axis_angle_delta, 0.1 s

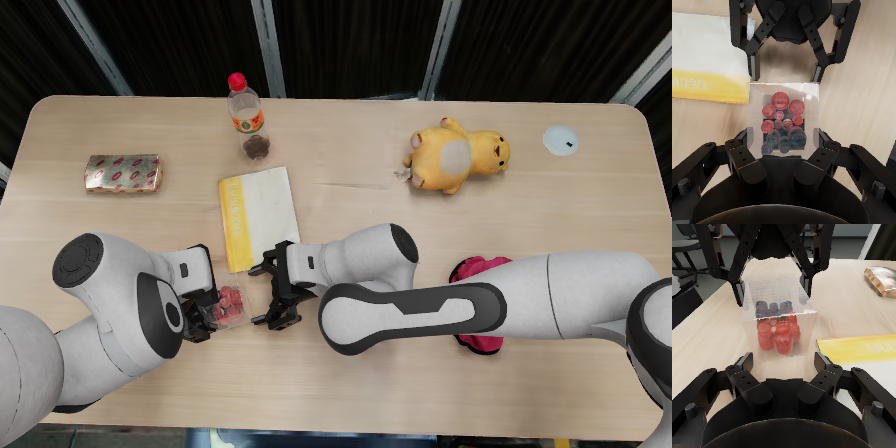R 392 109 23, -16 80 -59, 98 18 -1, 85. L 364 186 62, 7 -19 -98, -94 -33 0, 80. Camera 189 -66 904, 38 3 -93, 5 -100 -1

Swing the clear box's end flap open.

right position: 2.0 -1.5 0.3; rotation: 0.65 -0.57 -0.50 1.0
left position: 0.0 0.2 0.0; rotation: 0.32 -0.77 -0.55 0.1; gripper: 4.0
